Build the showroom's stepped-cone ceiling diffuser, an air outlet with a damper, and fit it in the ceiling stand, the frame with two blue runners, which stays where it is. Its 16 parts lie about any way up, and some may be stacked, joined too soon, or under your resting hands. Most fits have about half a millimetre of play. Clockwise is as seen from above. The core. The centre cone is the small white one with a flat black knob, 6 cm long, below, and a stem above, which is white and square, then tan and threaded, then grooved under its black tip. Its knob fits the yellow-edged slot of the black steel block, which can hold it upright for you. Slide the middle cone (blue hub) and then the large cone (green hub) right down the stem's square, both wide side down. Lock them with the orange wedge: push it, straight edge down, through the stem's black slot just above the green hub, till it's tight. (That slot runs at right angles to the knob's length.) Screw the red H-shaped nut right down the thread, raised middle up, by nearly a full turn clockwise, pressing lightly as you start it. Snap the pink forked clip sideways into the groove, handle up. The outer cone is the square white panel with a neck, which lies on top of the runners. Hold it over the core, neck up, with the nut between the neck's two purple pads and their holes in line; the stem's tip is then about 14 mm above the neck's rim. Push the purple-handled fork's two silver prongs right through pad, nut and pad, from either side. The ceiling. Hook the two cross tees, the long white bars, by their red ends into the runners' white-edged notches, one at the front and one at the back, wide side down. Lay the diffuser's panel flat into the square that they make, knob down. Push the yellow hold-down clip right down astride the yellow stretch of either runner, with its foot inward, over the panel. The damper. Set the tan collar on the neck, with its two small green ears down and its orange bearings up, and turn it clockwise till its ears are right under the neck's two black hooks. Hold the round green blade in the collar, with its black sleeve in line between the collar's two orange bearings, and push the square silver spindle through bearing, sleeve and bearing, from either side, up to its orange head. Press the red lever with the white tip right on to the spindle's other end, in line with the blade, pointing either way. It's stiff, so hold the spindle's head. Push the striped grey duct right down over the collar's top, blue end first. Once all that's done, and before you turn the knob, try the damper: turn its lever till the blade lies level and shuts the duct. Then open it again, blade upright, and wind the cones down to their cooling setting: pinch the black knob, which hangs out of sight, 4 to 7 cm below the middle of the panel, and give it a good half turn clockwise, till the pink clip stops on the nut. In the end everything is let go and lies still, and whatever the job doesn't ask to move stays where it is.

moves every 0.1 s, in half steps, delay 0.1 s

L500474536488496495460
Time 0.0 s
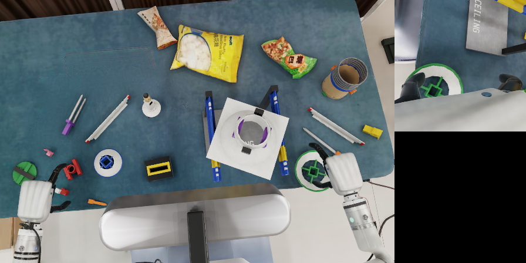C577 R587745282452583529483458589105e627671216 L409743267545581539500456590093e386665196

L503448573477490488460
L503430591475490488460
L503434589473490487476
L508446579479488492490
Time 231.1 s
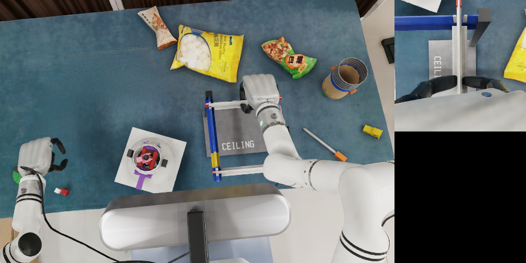C577 R533727322466594494491503600005e571626259 L408737286540591512473499596016e390641210

R500510500
R500508500
R500512500
R500510500
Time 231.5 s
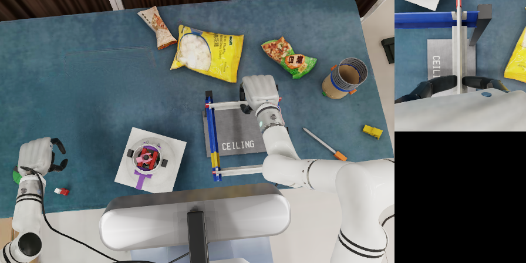C577 R533729323466594495491502600005e571628260 L408737286540591512473499596016e390641210

R500508498
R500508500
R500506500
hold
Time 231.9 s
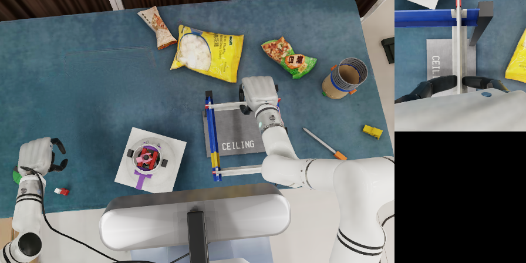C577 R533730323466594494491503600005e571629261 L408738286540591512473499596016e390641210

hold
hold
R500500500500500498514
R500500500500500498507
hold
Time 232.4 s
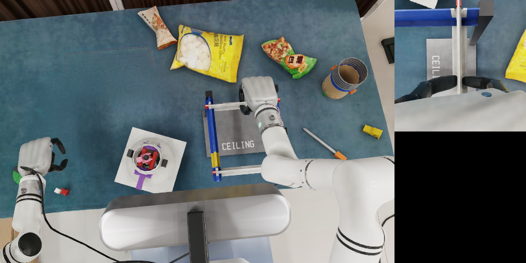C577 R533730323467594495491503600006e571629261 L408738286540591512473499596016e390641210

hold
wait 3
R502496500500500500517
R502494500500500500517
R502496500500500500510
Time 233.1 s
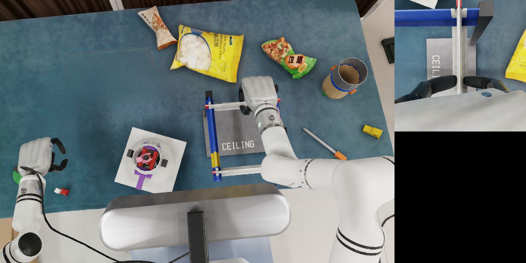C577 R533729323467594495491502600013e570629261 L408738286540591512473499596016e390641210

R502500498500500500505
hold
hold
hold
R508470499500500502540
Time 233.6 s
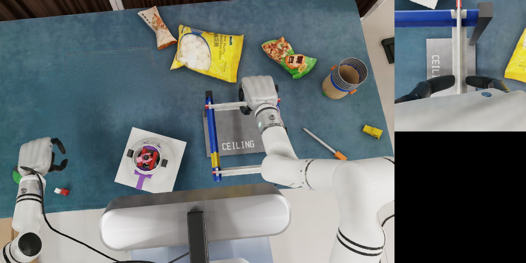C577 R533729323467594495491502600015e571627259 L408738286540591512473499596016e390641210

R516440500500500502540
R482444494500496502540
R448468481500490504540
R428478473499488506533
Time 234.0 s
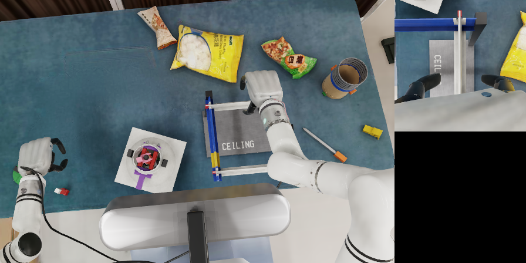C577 R530720321466594494488502599076e572622255 L408738286540591512473499596016e390641210

R457484486500494504517
R455484486500492504506
R444484480499490506500
R428478475499488506500
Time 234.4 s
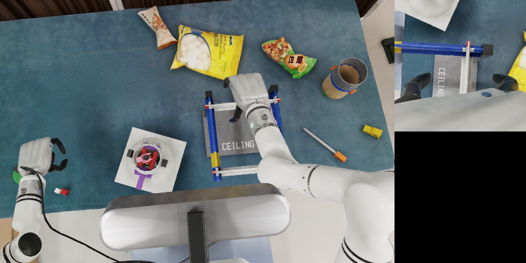C577 R520716318463592492482501598089e569620254 L408738286540591512473499596016e390641210

R456488482500494504500
R454494479500492504500
R442496476500490504500
R427492469500488504500
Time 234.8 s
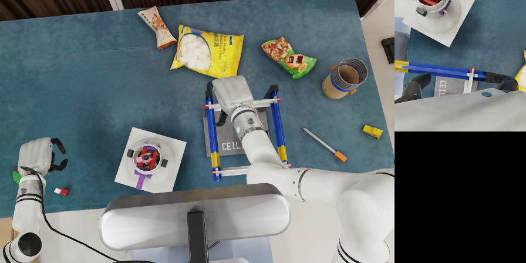C577 R507714313461591489475501597089e565619254 L408738286540591512473499596016e390641210

R454494481500494504500
R456504480500492504500
R448512473500490504500
R435514463500488504500
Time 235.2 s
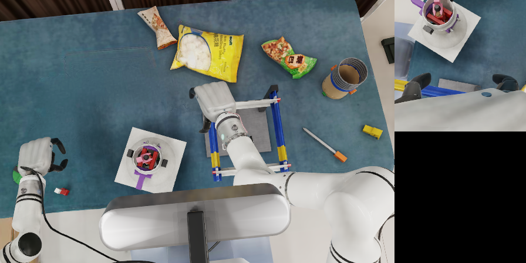C577 R499715308459590486470501595089e560620254 L408738286540591512473499596016e390641210

R456508478500492502500
R460516476500492502500
R455526469500492504500
R444534456500488504500
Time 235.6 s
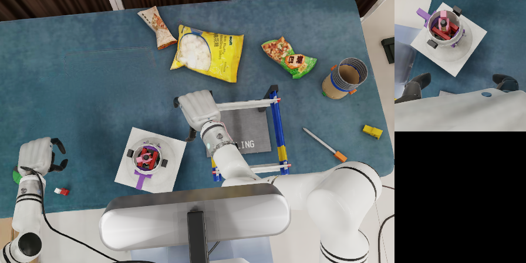C577 R490719303458589484465500593089e555624257 L408738286540591512473499596016e390641210

R465522472500492502500
R467526473500492502500
R459532470500492504500
R454538459500490504500
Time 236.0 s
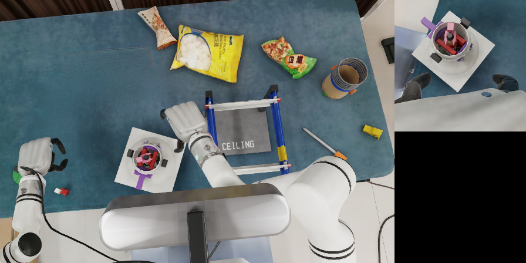C577 R481725296457588481459500591089e549630259 L408738286540591512473499596016e390641210

R468526477500494502500
R474522481500494502500
R474518481500494502500
R476520478
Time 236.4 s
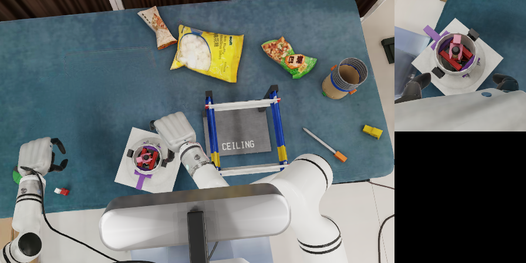C577 R476730291457588478455500589090e544636261 L408738286540591512473499596016e390641210

R479514486500496502500
R481512488
R487508491
R489508491500498502500
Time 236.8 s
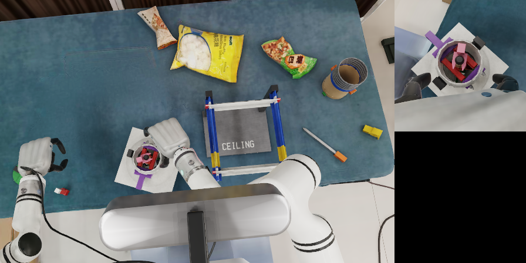C577 R472733289457587478453499588090e541639261 L408738286540591512473499596016e390641210

R489506493
R489508493
R489508493500498500500
R491504493
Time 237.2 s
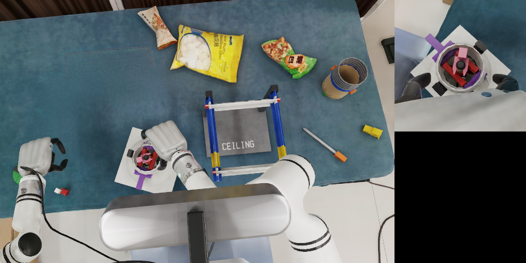C577 R470735287456587477452499588090e539641261 L408738286540591512473499596016e390641210

R494500497
R496500498
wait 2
R489518493
R481534488
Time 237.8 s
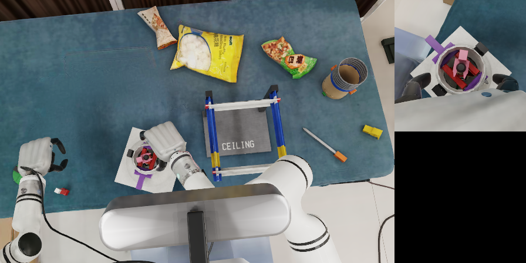C577 R469736287457587477452499588090e538643261 L408738286540591512473499596016e390641210

R481534486
R485524492
R492510497500498502460
R496502500500498502460
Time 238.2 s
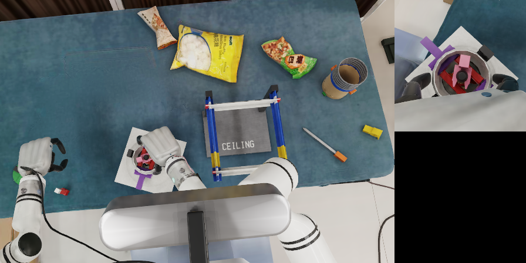C577 R466741285456587476451499587082e534647261 L408738286540591512473499596016e390641210

R502502502500500500460
R502500500500500500460
R502500502500500500460
hold
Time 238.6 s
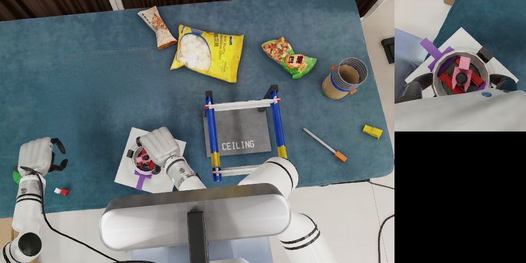C577 R466741285456587476451499587082e535647261 L408738286540591512473499596016e390641210

hold
R502476502
R502450502
R496432502
R492428503
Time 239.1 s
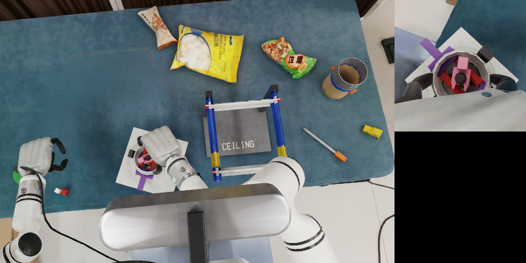C577 R467734285457587476451500587082e537642260 L408738286540591512473499596016e390641210

R494458501
R494484501
R496496500
R496494502
